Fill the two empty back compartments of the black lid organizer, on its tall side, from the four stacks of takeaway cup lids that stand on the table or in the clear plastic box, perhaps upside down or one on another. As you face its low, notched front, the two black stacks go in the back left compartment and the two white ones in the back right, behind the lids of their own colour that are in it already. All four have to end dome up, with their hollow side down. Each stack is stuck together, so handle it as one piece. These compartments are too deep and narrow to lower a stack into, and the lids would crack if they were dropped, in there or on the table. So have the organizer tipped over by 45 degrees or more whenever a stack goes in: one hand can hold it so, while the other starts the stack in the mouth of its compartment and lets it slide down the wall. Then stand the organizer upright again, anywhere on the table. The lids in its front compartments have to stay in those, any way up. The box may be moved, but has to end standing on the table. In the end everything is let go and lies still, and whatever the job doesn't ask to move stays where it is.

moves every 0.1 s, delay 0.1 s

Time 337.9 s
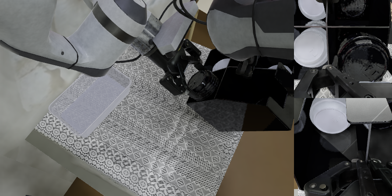C562 R553631331517598490453499412004e566510234 L526636328569563465457497410078e437516272

L505513505
L505509505
L505507505
L506505505
L506505505
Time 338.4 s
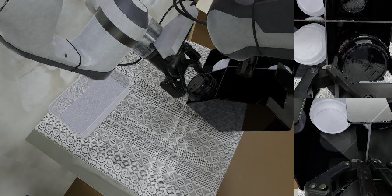C562 R553631331517598490453499412004e566510234 L526639327569564465457497410078e437517274

L506505505
L505505504
L504504504
L503502504
L501501504
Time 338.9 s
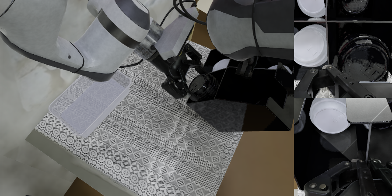C562 R553631331517598490453499412004e566510234 L527640328570562465457498410078e438518275

L500500503
hold
hold
hold
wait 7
L498500499500500501514
